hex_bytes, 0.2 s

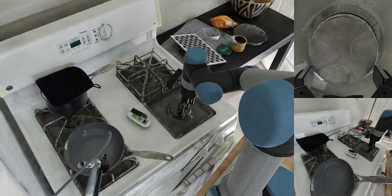R 167 905 708, 0 100 0, 53 0 85, 77. Camera 921, 0 76 65, 100 -1 0

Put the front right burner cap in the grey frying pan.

8017FF7E8800800800363
